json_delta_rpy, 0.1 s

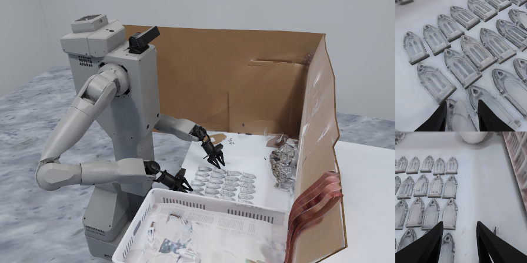R 439 -262 125, 86 12 -50, 8 -99 -9, 37. L 502 59 54, 71 -33 -62, -48 -87 -9, 32. Camera 887 -1392 1306, -28 78 -56, 94 34 0

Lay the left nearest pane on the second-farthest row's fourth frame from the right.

{"left": {"position": {"x": -2.1, "y": 2.4, "z": -0.9}, "rotation": {"roll": 0.2, "pitch": 0.2, "yaw": -0.4}}}
